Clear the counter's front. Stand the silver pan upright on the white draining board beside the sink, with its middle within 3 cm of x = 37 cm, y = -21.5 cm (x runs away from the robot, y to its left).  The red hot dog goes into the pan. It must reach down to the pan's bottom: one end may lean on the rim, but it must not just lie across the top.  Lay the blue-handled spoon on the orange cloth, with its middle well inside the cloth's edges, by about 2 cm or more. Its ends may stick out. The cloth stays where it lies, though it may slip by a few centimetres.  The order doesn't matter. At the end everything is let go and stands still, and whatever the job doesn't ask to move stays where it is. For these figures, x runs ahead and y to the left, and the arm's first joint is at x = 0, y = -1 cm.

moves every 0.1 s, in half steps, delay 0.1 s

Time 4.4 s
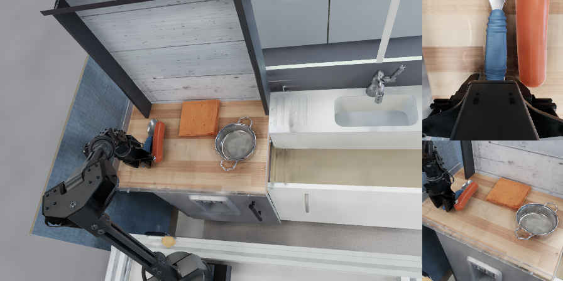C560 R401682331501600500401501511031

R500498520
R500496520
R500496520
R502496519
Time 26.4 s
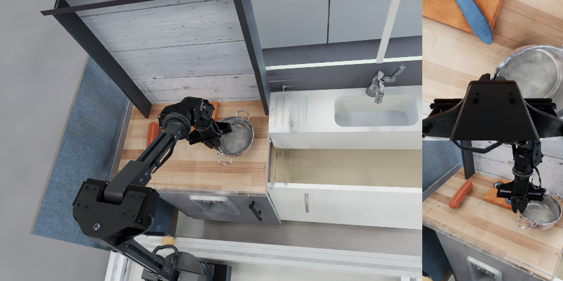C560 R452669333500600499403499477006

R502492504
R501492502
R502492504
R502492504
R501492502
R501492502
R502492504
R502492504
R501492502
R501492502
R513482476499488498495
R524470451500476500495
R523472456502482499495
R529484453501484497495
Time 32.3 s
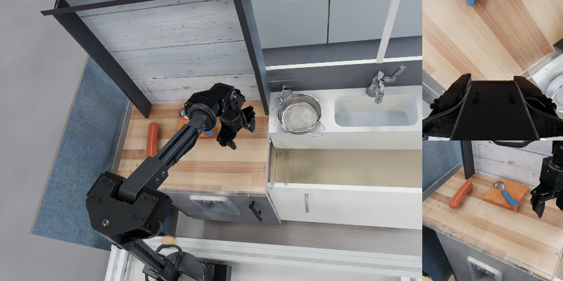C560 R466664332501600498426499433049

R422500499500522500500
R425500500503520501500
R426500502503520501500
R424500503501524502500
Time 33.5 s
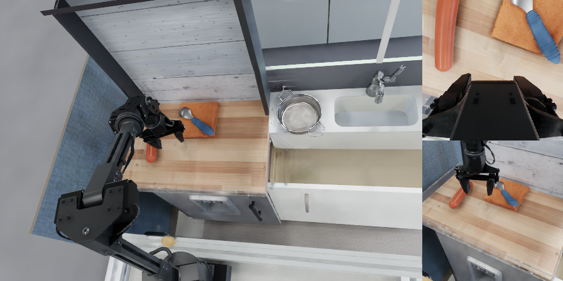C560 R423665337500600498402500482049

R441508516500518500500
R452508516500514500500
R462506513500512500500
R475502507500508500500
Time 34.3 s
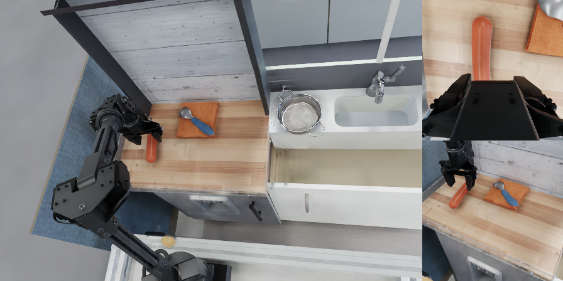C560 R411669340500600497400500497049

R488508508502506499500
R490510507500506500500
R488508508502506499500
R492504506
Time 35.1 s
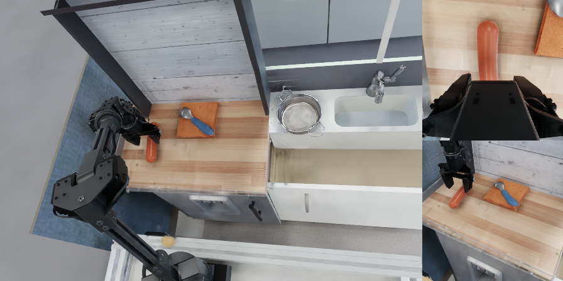C560 R408671341501600497400501502049

R500498504
R499498503
R499498503
R499498503
R499498503
R499498503
R499498503
R499498503
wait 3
R498514501
R500528500
R501534497
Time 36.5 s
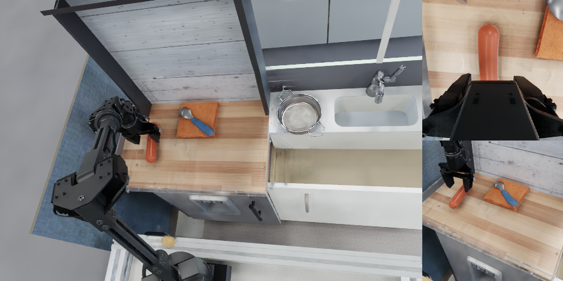C560 R408673343500600500400500502049

R500530496496498502500
R501520493
R503520492
R503518492
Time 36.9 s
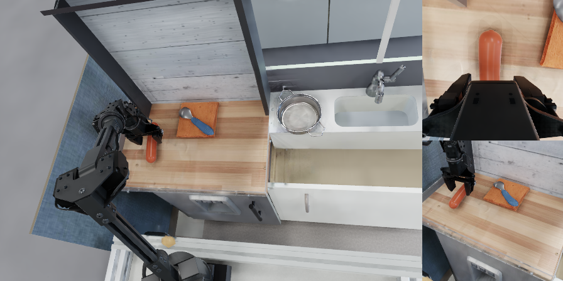C560 R408676344500600501400500501049

R503522492
R503522492
R503522492
R503516492
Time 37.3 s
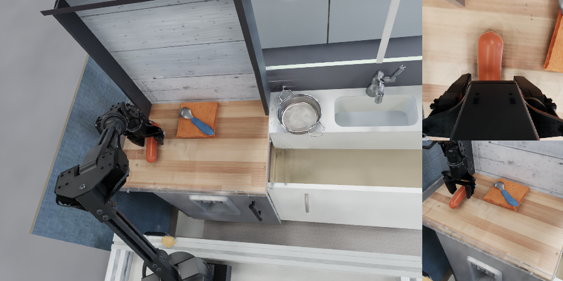C560 R408679344501600501400501501049

R505510491
R505506491
R503506492
R503506492
R503506492
R503506492
R503506492
R501504493
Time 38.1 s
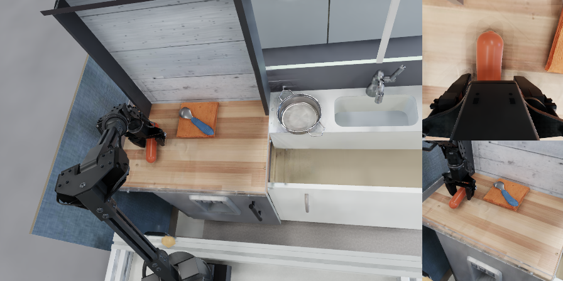C560 R408680343501600500400501501049

R502504495
R503502496
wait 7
R500500500499500498465
R500500500500500500465
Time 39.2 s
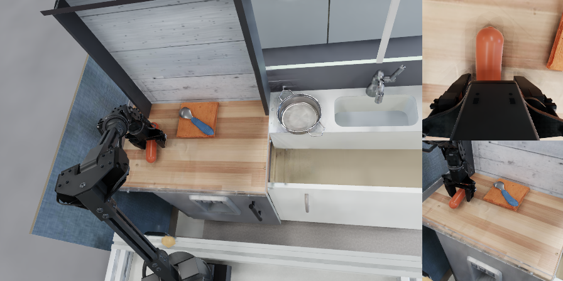C560 R408681343500600499400500501037

R500500500500500500478
R500500500500500500490
R498500501500500500490
R500500500500500500490
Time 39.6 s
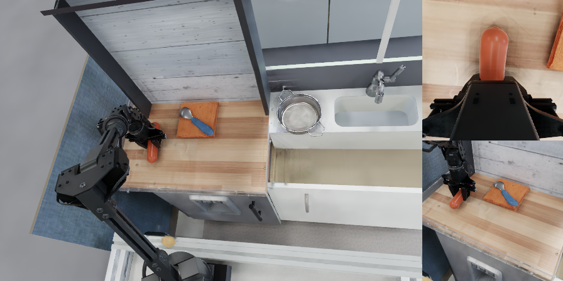C560 R408681343500600499400500501025

R500476500
R500454500
R499438503
R498426505
R497448508
R499476507
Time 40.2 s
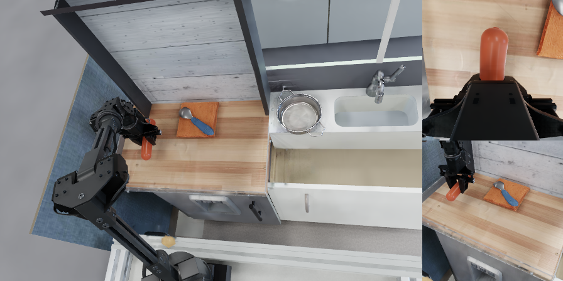C560 R408670342500600498400500501025

R500492504
R499494503
R499494503
R500494504
R500494504
R501496502
R501496502
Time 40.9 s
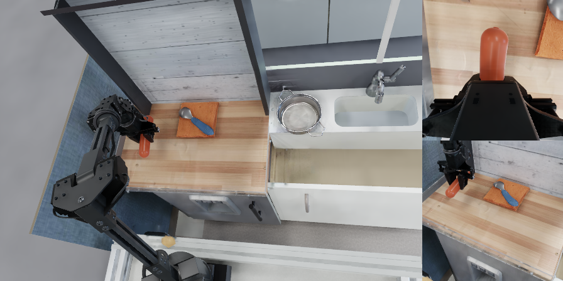C560 R408670342500600498400500501025

R498496501
R499496503
R501496502
R501496502
R517470485505506497490
R535446470508512498490
R552452460511514499490
R563476459510514498490
R565488459508514498490
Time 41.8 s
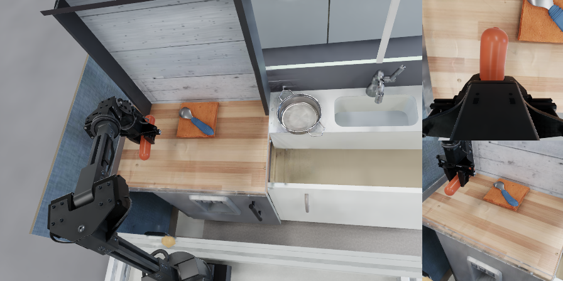C560 R416663335501600502400500508025

R565488465510514498490
R571490469510514498490
R572492470510514498490
R575492476510514498490
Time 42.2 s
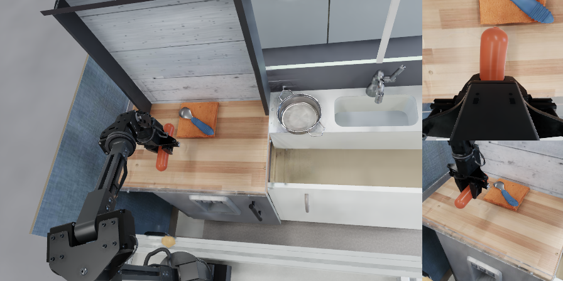C560 R428661328502600508402500518025

R575492480510514498490
R578492483510516498490
R576494488508514498490
R577494495508514498490
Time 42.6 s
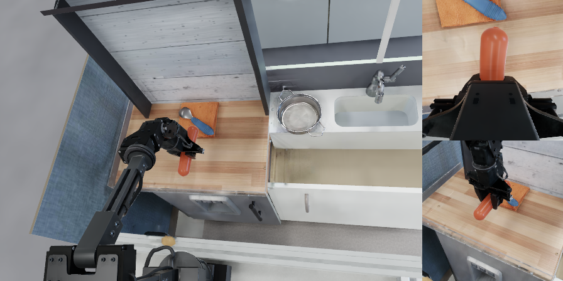C560 R443660325505599513403501524025

R579496498510516498490
R579496503509516496490
R579496507507516497490
R577494514508516498490
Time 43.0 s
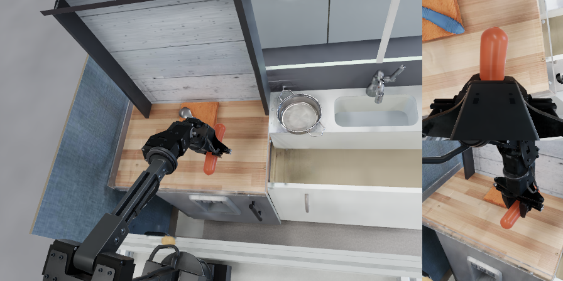C560 R458660324508598517406502533025

R578492525510516498490
R577494528509516496490
R575494529509514496490
R573494534509514496490
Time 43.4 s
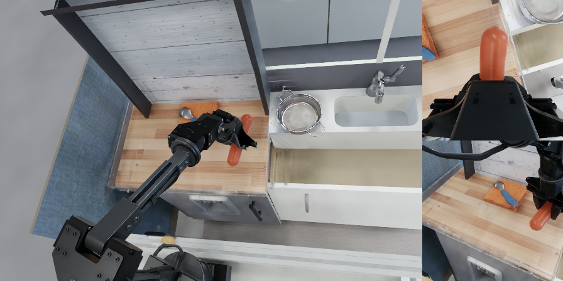C560 R472658329511597522409501541025

R572496537509516496490
R572496539507514497490
R570496540507514497490
R569496543507514497490
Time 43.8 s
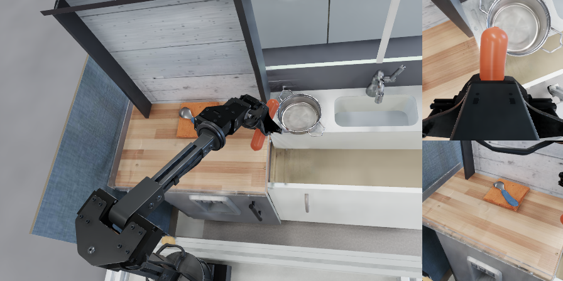C560 R485657337516595526413501549025

R566496542507514497490
R563504545506514495490
R562510546506514495490
R558514543506512495490
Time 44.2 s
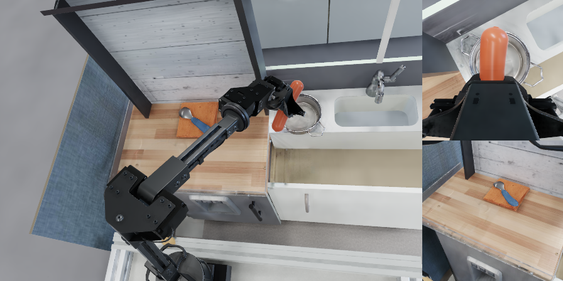C560 R497658346520594529418500557025

R539508526505508496490
R523522511503506496490
R515530508503504496490
R512534507501504497490
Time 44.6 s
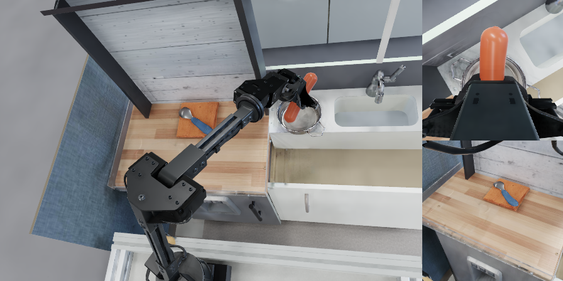C560 R502662350524592531420501560025

R511530504
R510522502501504497490
R507518501
R504516500
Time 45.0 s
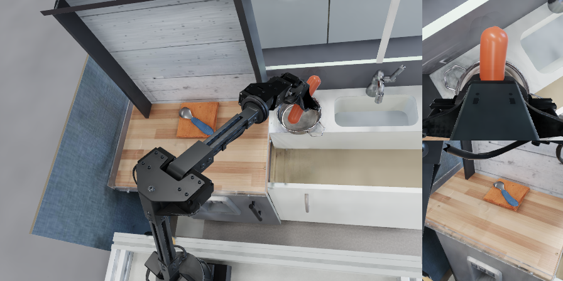C560 R504666352526591532421501562025

R501518497
R503520496
R504518498
R503516496
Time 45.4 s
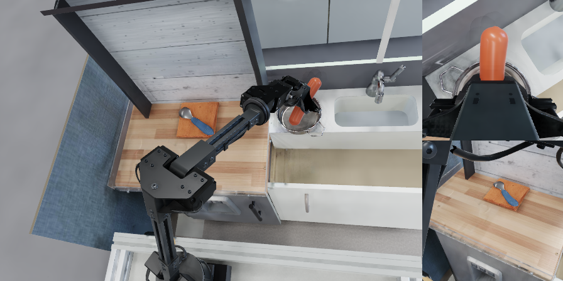C560 R504669352526591531421501562025

R501510497
R501504497
hold
R504502498
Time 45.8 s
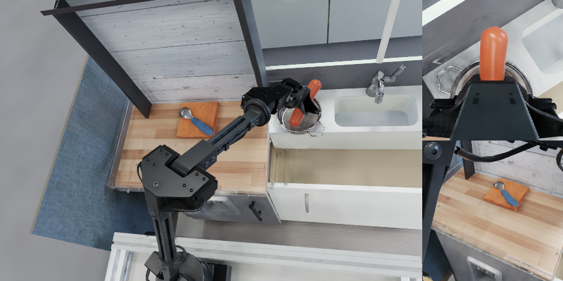C560 R504670352526592531421501562025

R504502498
hold
R502502499500500500515
R502502499500500500515
R502496499500500500511
R502492499
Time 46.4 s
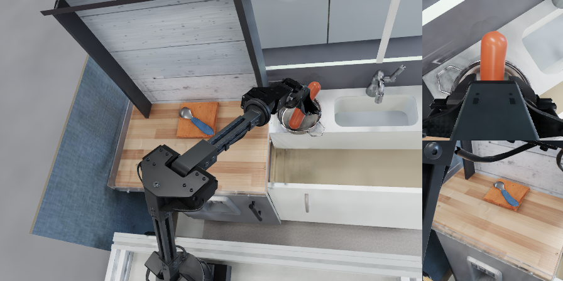C560 R504670352526592531421501562038

R502460499
R501426497
R495414476
R492412455
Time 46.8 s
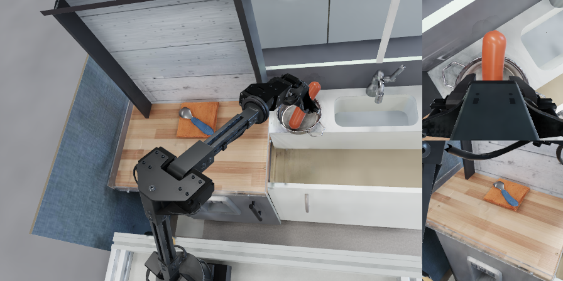C560 R503661350525592531421501562039

R485442436
R480476425
R483488435
R480490439
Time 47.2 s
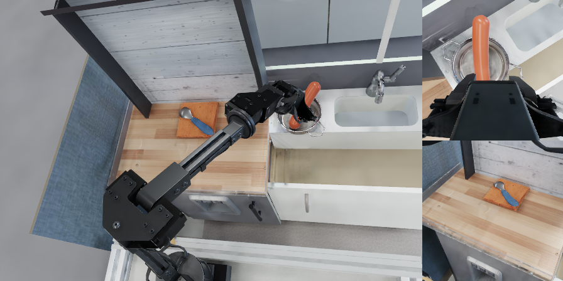C560 R499654337525592529421502562039

R476492436
R476494440
R471492456
R462494471
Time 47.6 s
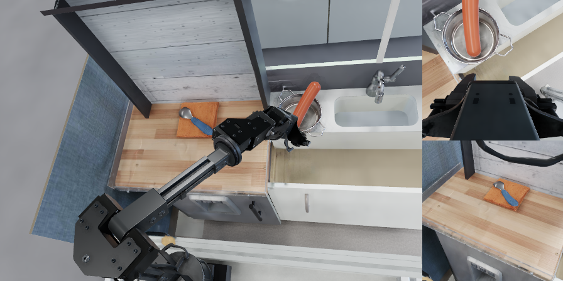C560 R494654326525592529421502562039

R463494478
R476496487
R485496509
R490496520
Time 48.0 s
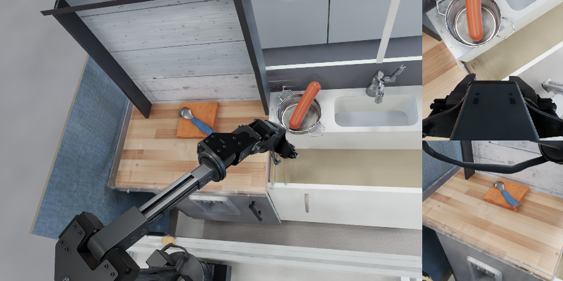C560 R490653323525592530423501563039

R491496524
R492496521
R495496522
R497496521
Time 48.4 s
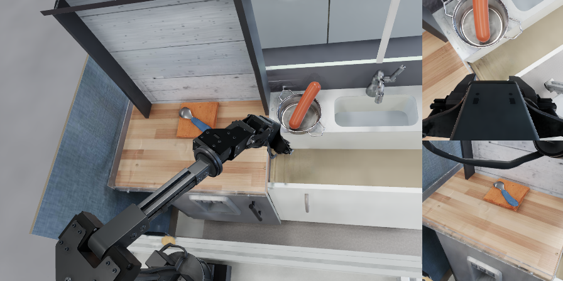C560 R488653326525592530422501563039

R496496520
R497496517
R498496514
R500496509
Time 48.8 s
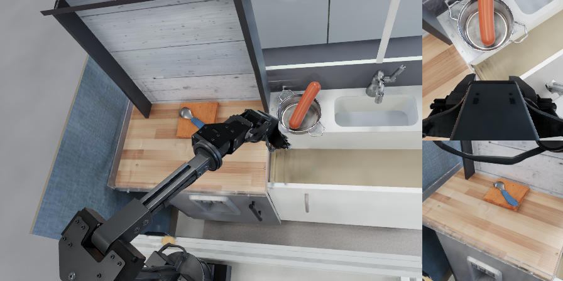C560 R487654328525592530422501563039

R501496506
R501496506
R501496506
R501494506
R501494506
R501494506
R500494504
R501494506
hold
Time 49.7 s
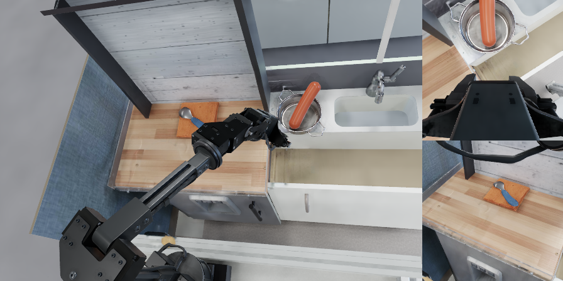C560 R487653328525592530422501563039

R499496503
R499496503
hold
hold
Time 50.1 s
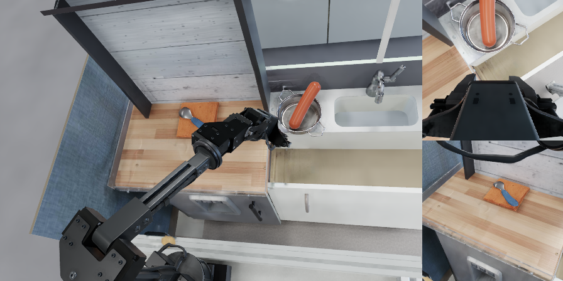C560 R487653328525592530422501563039

hold
hold
hold
hold
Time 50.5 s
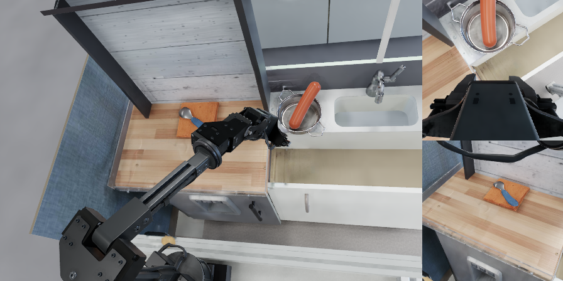C560 R487653328525592530422501562039

hold
hold
hold
hold
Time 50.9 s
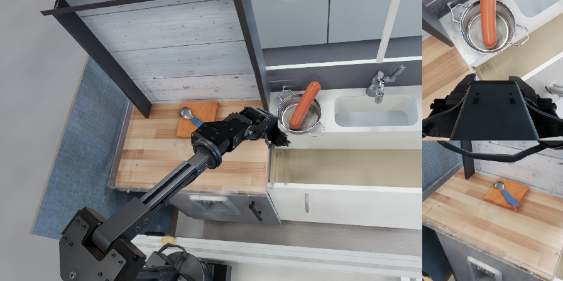C560 R487653329525592530422501562039

done
